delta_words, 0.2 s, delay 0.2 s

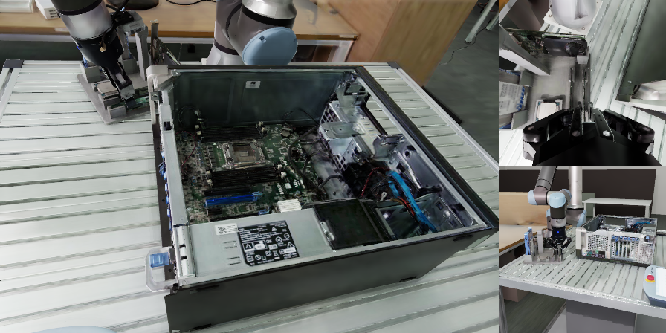R -207 442 577, 20 97 15, 60 0 -80, 17. Camera 489, 11 73 67, 99 -15 0

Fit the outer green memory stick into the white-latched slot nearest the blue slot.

R right 19 down 9 away 15 tipnear 9 tipleft 11 open 8
